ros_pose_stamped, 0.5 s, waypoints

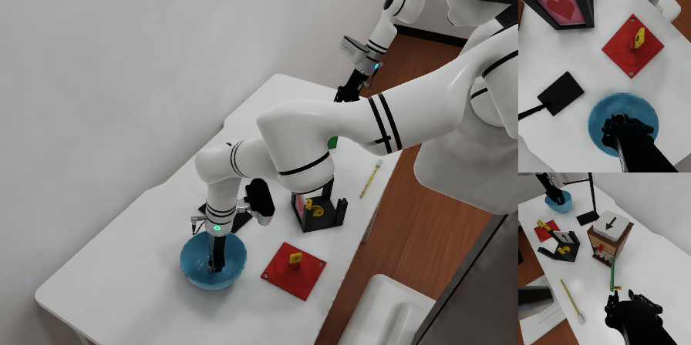R 348 -294 138, 23 31 -92, 82 -58 1, 31. L 396 298 43, 15 2 -99, -70 71 -9, 29. Camera 53 686 799, 37 -63 -68, -85 -52 1
right_pose: {position: {x: 0.3479, y: -0.2940, z: 0.1381}, orientation: {x: -0.871, y: -0.451, z: -0.177, w: 0.085}}
right_gripper: {position: 0.0309}
left_pose: {position: {x: 0.3957, y: 0.2976, z: 0.0425}, orientation: {x: -0.378, y: 0.923, z: -0.017, w: 0.072}}
left_gripper: {position: 0.0291}

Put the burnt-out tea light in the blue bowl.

right_pose: {position: {x: 0.3479, y: -0.2938, z: 0.1379}, orientation: {x: -0.871, y: -0.451, z: -0.177, w: 0.084}}
right_gripper: {position: 0.0296}
left_pose: {position: {x: 0.3958, y: 0.2980, z: 0.0331}, orientation: {x: -0.385, y: 0.920, z: -0.017, w: 0.073}}
left_gripper: {position: 0.0438}
